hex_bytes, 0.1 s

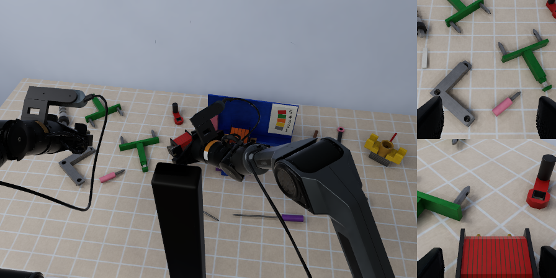R -62 732 654, -57 49 66, 76 -1 65, 71. L -273 563 525, 9 70 71, 99 0 -13, 63. Camera 766, 0 74 67, 100 0 0

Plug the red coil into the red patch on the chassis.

8048028038008008004D78008008008008008005D0
